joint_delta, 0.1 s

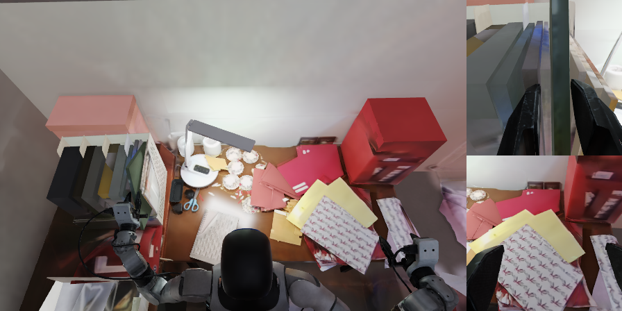R joints 57 -59 -100 4 52 50 74, 116 -420 311, 91 6 -42, 6 -100 -1, 82. L joints -4 45 63 -24 -34 55 -35, 278 378 254, 100 5 -4, 5 -100 -3, 21. Camera -91 22 1084, 53 2 -85, 0 -100 -2

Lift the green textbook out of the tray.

L514423471520532392475500
